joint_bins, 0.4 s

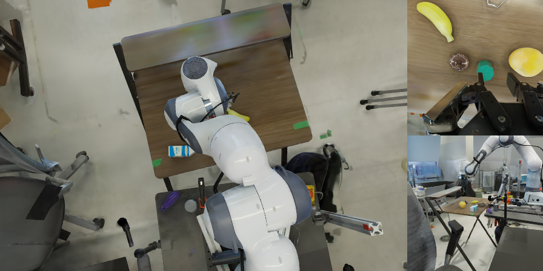R joints 5 37 6 -104 -9 142 1, 643 119 114, 2 -1 -100, -29 96 -2, 42. Camera 283 130 1367, 18 -1 -98, -10 -100 -1

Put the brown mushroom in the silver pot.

115 137 129 139 126 126 100 123
